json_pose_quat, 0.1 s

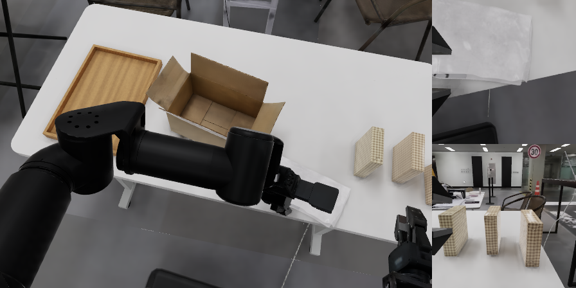R 369 -339 141, 96 -5 -29, -29 -2 -96, 29. L 370 -109 34, 7 -39 -92, -98 14 -14, 40. Camera 142 15 789, 39 11 -91, 28 -96 0
{"right": {"position": [0.369, -0.339, 0.141], "rotation": [0.403, -0.563, 0.572, -0.440], "gripper": 0.029}, "left": {"position": [0.370, -0.109, 0.034], "rotation": [0.101, 0.631, -0.748, 0.178], "gripper": 0.040}}

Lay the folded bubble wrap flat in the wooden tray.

{"right": {"rotation": [0.403, -0.563, 0.573, -0.439], "gripper": 0.030}, "left": {"position": [0.372, -0.107, 0.028], "rotation": [0.099, 0.632, -0.749, 0.176], "gripper": 0.042}}
